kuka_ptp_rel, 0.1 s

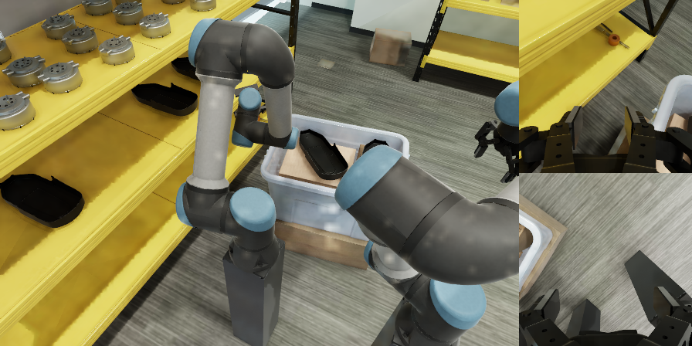R joints -204 -116 115 -88 -90 19, 330 -250 304, -1 1 -100, -69 -73 0, 85. L joints -167 -58 129 -202 -80 -26, 533 555 38, 59 32 -74, 62 -76 17, 38. Camera -500 -37 952, 60 32 -73, 47 -88 0

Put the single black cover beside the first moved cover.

L: PTP_REL {A1 -3.76, A2 0.23, A3 -0.01, A4 0.45, A5 1.25, A6 -1.25}
L: GRIP(38.4)
